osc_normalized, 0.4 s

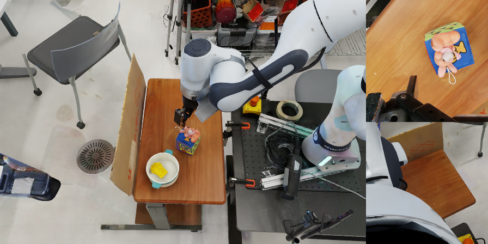R 523 11 206, 2 1 -100, 67 74 2, 88. Camera 501 565 1081, 5 -52 -85, -100 -9 -1

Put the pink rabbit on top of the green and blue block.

[0.002, 0.000, -0.001, 0.000, 0.004, 0.003, -1.00]
